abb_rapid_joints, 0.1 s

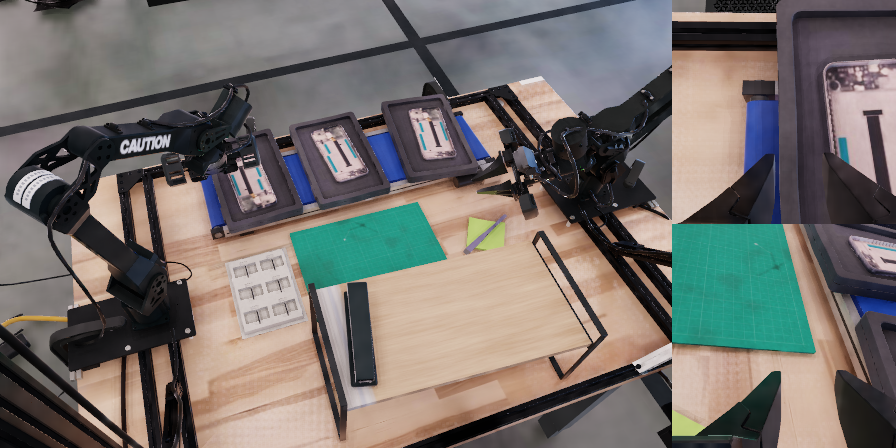R joints 8 34 1 4 23 -7, 37 -217 100, 28 85 -45, 94 -15 30, 23. L joints 41 78 44 -32 -26 -44, 243 283 115, 57 0 -82, -1 -100 0, 19. Camera -526 279 894, 57 -19 -80, -32 -95 0
T_ROB_R: MoveAbsJ [7.7,33.9,0.6,4.4,22.9,-7.2], vmax, fine, tool0;
T_ROB_R: g_MoveTo 22.8;
T_ROB_L: MoveAbsJ [40.9,77.9,44.0,-32.0,-26.0,-44.0], vmax, fine, tool0;
T_ROB_L: g_MoveTo 19.4;

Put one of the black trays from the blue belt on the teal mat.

T_ROB_R: g_MoveTo 22.2;
T_ROB_L: MoveAbsJ [42.2,79.1,44.8,-32.6,-25.5,-44.5], vmax, fine, tool0;
T_ROB_L: g_MoveTo 18.7;
